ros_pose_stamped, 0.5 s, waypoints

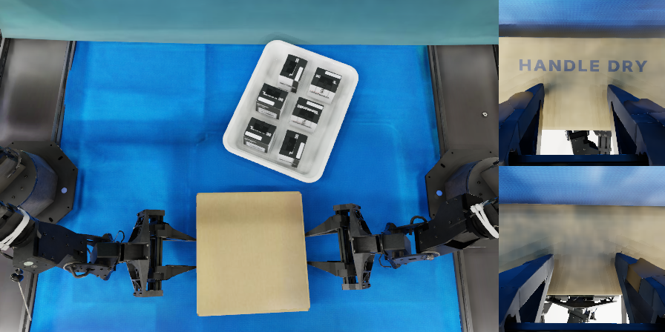R -112 -118 52, -5 82 -57, -100 -7 -1, 45. L -125 117 59, 4 -82 -57, 100 6 -1, 45. Camera -161 6 800, 28 0 -96, 2 -100 1
right_pose: {position: {x: -0.1116, y: -0.1178, z: 0.0525}, orientation: {x: -0.649, y: 0.604, z: 0.335, w: 0.319}}
right_gripper: {position: 0.0453}
left_pose: {position: {x: -0.1252, y: 0.1168, z: 0.0586}, orientation: {x: 0.607, y: 0.645, z: -0.321, w: 0.336}}
left_gripper: {position: 0.0453}

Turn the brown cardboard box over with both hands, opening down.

right_pose: {position: {x: -0.1107, y: -0.1205, z: 0.0573}, orientation: {x: -0.647, y: 0.605, z: 0.336, w: 0.321}}
right_gripper: {position: 0.0438}
left_pose: {position: {x: -0.1214, y: 0.1242, z: 0.0575}, orientation: {x: 0.610, y: 0.643, z: -0.313, w: 0.340}}
left_gripper: {position: 0.0439}
